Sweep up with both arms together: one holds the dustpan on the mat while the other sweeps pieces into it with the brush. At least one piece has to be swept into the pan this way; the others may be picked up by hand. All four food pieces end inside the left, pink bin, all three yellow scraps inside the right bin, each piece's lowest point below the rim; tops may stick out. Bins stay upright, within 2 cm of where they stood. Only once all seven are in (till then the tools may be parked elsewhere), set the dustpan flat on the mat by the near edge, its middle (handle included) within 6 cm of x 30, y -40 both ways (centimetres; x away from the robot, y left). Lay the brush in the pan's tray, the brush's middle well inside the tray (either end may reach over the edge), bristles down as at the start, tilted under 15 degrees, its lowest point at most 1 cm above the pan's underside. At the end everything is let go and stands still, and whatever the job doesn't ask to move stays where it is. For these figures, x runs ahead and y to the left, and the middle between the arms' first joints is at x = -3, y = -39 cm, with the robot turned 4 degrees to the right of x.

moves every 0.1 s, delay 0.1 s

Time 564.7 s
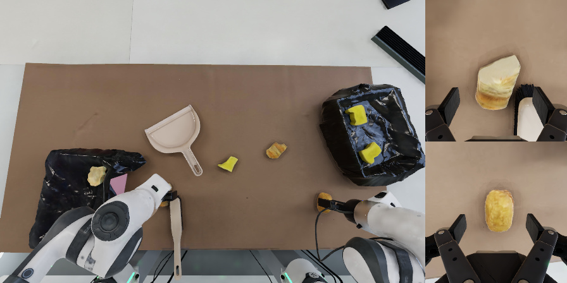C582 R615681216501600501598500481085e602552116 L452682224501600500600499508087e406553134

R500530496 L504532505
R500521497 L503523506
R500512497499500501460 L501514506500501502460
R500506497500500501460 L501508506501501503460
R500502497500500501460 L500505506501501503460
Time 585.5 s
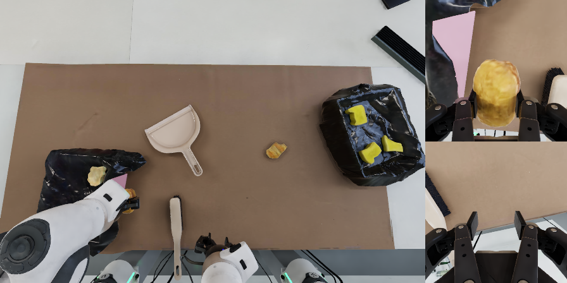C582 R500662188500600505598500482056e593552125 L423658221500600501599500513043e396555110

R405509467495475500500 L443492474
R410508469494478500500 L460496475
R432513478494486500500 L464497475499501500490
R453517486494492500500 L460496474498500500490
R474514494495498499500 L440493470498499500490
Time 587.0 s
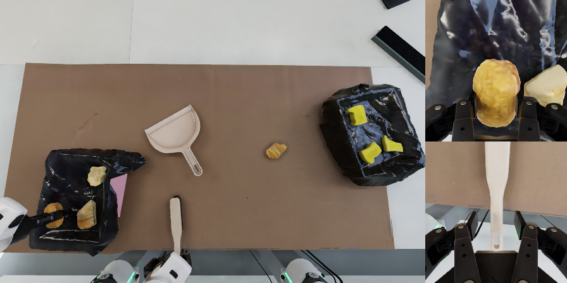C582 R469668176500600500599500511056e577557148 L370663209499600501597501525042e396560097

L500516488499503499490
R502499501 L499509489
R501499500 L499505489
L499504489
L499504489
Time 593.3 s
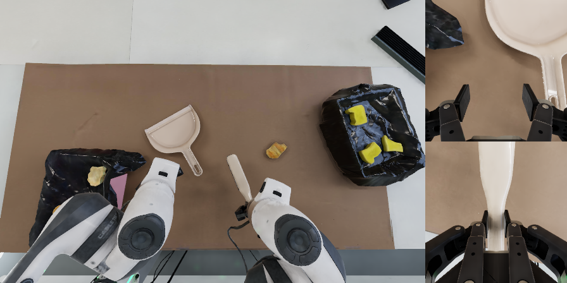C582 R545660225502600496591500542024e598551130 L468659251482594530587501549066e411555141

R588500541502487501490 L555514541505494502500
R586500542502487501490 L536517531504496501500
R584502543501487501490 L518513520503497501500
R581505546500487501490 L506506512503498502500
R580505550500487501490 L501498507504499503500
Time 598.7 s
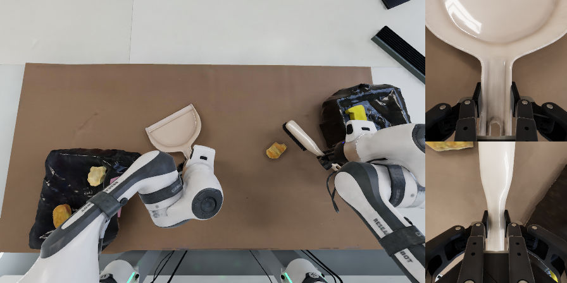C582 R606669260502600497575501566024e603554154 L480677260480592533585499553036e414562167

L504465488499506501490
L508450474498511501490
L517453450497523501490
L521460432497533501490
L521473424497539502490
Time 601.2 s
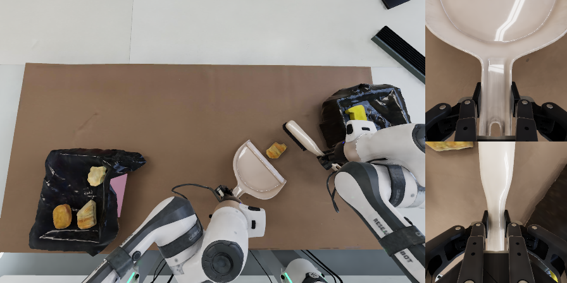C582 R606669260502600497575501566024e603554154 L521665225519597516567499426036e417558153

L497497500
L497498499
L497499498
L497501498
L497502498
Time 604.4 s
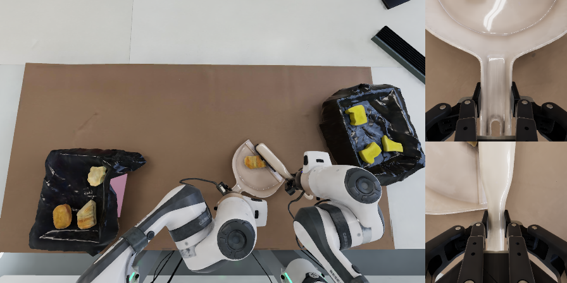C582 R577678237503600498573499568024e600551140 L520672225511599508567499425036e420561161

R491495485 L498497498499500503490
R496496490 L499498499
R498497493
R502491497
R506484501
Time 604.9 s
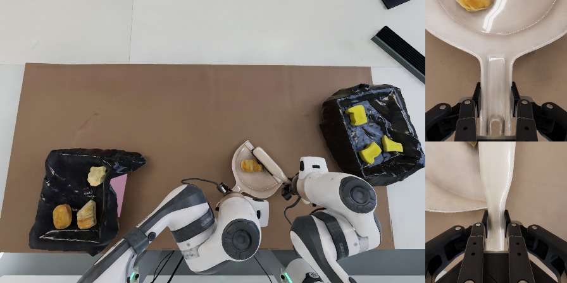C582 R576677235503600498574499568024e600551137 L520671225508599507567500425036e420562161

R523474516
R540465531
R558464549
R569468560
R571476563
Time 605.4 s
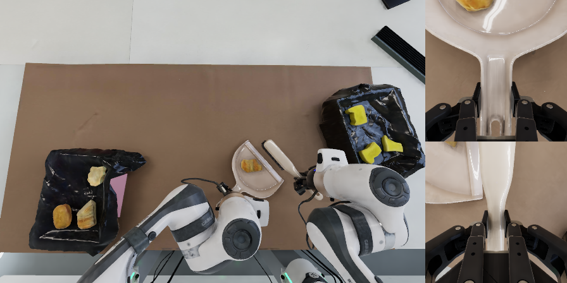C582 R589666244501600500576499565024e602551138 L520671225508599507567500425036e420562161

R568485564498499498490
R552495554497498498490
R538501544496498497490
R521505530496498498490
R511506519496498498490
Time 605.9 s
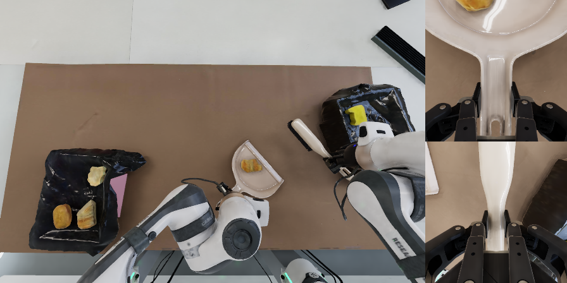C582 R607660260501600501576499565024e603552147 L520671225508599507567500425036e420562162

R506505512497498498490
R505504508498498498490
R505503507498498498490
R505503507498498498490
R505503506498498499490
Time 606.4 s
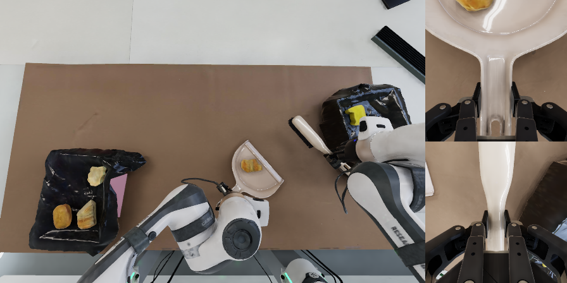C582 R608661262501600499576499565024e603553150 L520671225508599507567500425036e420562162

R505504506
R504503504
R503502502
hold
R500498498
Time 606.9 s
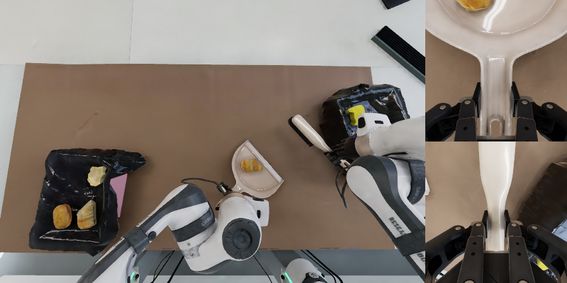C582 R609662264502600498575500566024e603554153 L520671225508599507567500426036e420562162

R499498498
R499498498
R499498498
R499498498
R500498498
R500498498
R500498498
R500498498
R499498498
R499498498
R500499497
R500500497
R500501498
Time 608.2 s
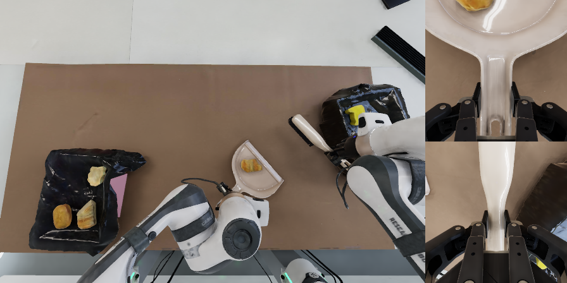C582 R609661264502600498575500566024e603554153 L520671225508599507567500426036e420561161

R500502498
R500502498
R500502498 L497494497502500497490
L494489494504500495490
L478475488509499490490
L462462481512498486490
L430458477510495490490
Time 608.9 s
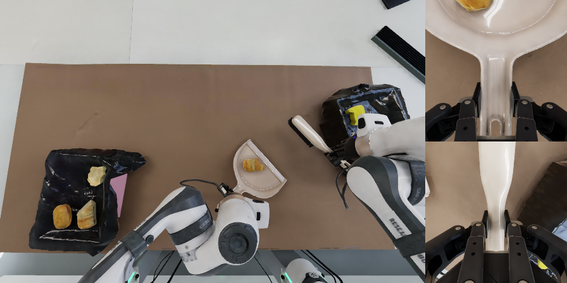C582 R609662263502600498575500566024e603553153 L521668223516598510567496426036e418559153

L402460477509492497490
L385464480506489502490
L382468481504488504490
L385471480501488504490
L392473477499488502490
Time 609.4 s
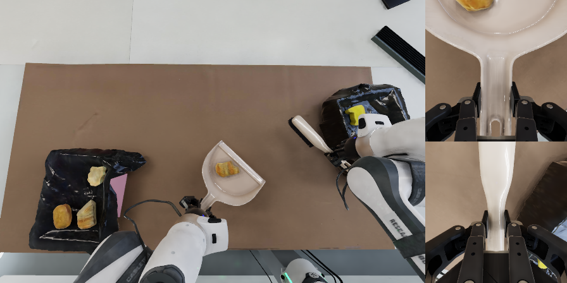C582 R609661263502600498575500566024e603553152 L483653217512598515578501437036e406555118

L397475475498489501490
L400477474497489500490
L402478473497490499490
L403478473498490500490
L402479472499490500490
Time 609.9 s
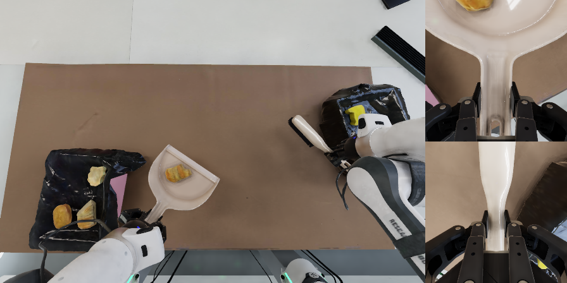C582 R609662263502600498575500566024e603553152 L446643210507599509587499451036e397562094

L401480471499491502490
L416485472500493501490
L432489475501495501490
L452495479501497500490
L465499483
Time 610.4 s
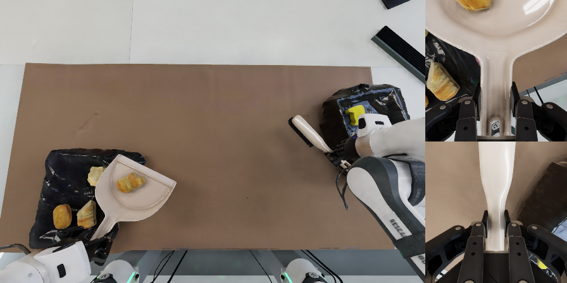C582 R609662263502600498575500566024e603553152 L421637202504600506592499461036e395570080

L462498482501499501490
L454496479501498501490
L436492469500496501490
L423488461500495500490
L416485454500494500490
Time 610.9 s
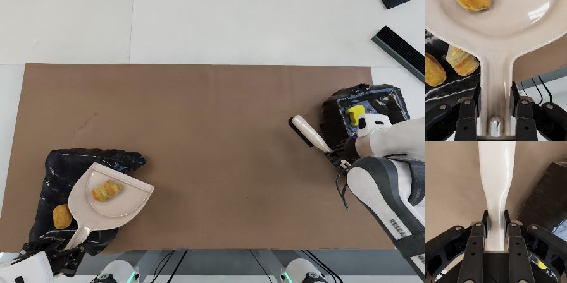C582 R609662263502600498575500566024e603553152 L401634195501600502595500467036e397576074

L416484451501494500490
L423484453501495500490
L430485456501496500490
L450493467
L467501477501500499490
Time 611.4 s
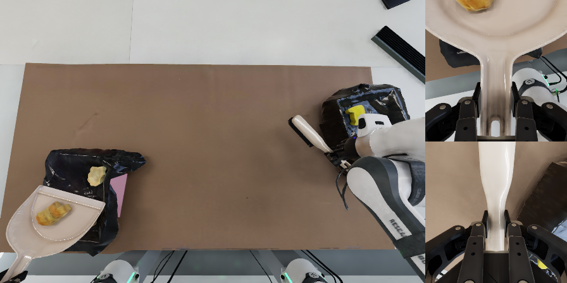C582 R609662263502600498575500566024e603553152 L370628178500600499598500478036e402583067

L486508490500502500490
L497512499498503501490
L506504516489504503490
L510496531480504505490
L512486542474504506490
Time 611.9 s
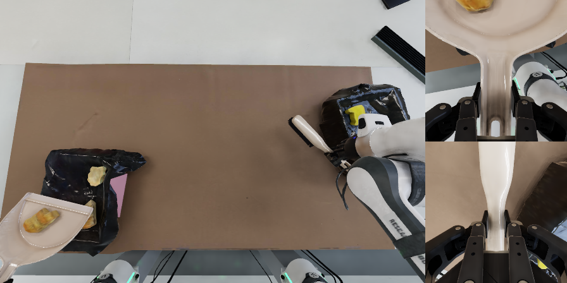C582 R609662263502600498575500566024e603553152 L367629178497600491598501479036e402577075

L514479549470503507490
L515475550470502505490
L515474547472501504490
L515474544474500503490
L515474542476500502490
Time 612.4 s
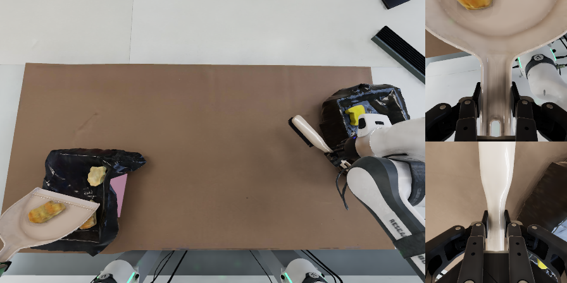C582 R609662263502600498575500566024e603553152 L369622191488591460597503477036e399559101

L515478537480500501490
L514481533482501501490
L511488522488501499490
L509493513493501499490
L507497505497501498490
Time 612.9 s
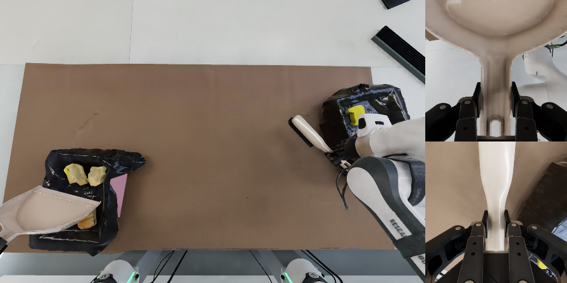C582 R609662263502600498575500566024e603553152 L372616202485579441597501478036e398553126

L506498500
L506498498
L506499498
L506500498
L505501498
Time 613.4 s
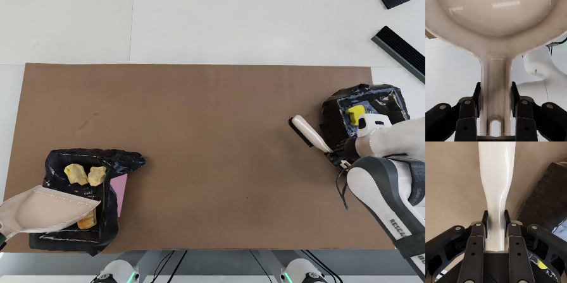C582 R609662263502600498575500566024e603553152 L372615203485579441597502477036e398553129

L504501498
L503501498
L502501498
L502502498
L501502498
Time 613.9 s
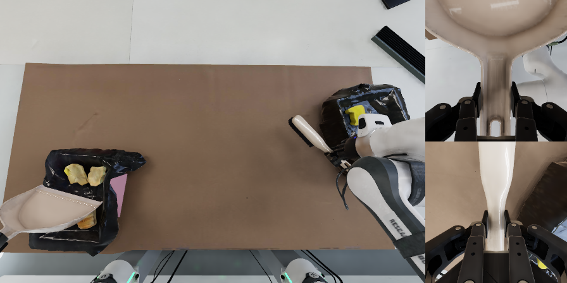C582 R609662263502600498575500566024e603553152 L373615202486579441597500477036e398553129

L501502498
L501502499
L501502499
hold
hold
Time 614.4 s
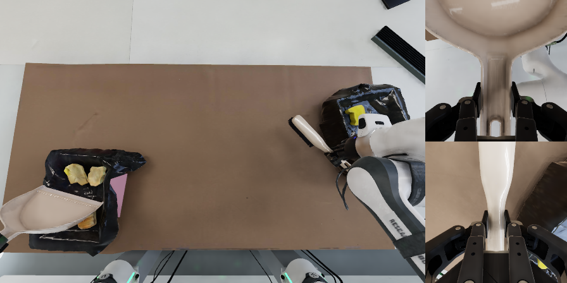C582 R609662263502600498575500566024e603553152 L373615202486579441597499477036e399553128

hold
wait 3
L497500494504500500490
L495500486507500499490
L490499466516500497490
L486498448523500495490
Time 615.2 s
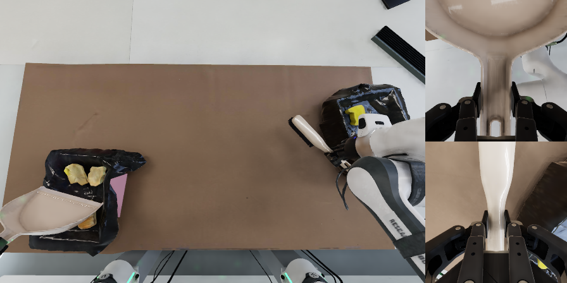C582 R609662263502600498575500566024e603553152 L372614198487583445597500477036e399555118

L487491448523500494490
L490485454521500495490
L496484472515501496490
L499485490509501498490
L513493502505503498490
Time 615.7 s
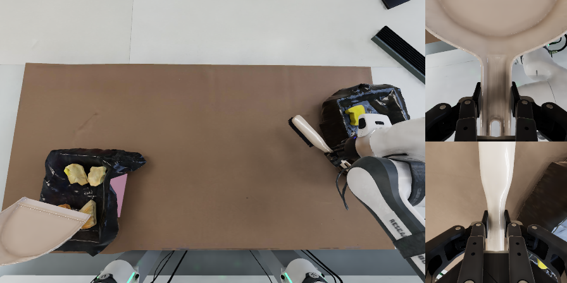C582 R609662263502600498575500566024e603553152 L370608183491593464597501477036e401560097

L525500508503503498490
L548514510505506498490
L565524509508507498490
L578534507512507498490
L582539504514507498490
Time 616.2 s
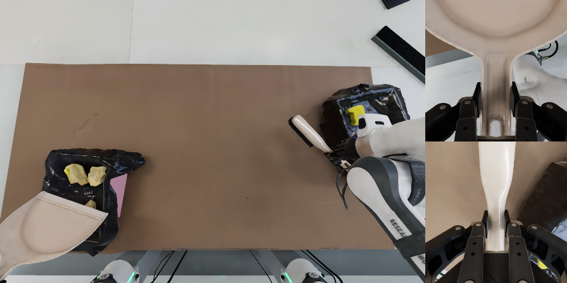C582 R609662263502600498575500566024e603553152 L391614187493596472595498469036e402564090

L582541502515506497490
L582541503515506497490
L581541505514506496490
L581541507514506496490
L581540509513506495490
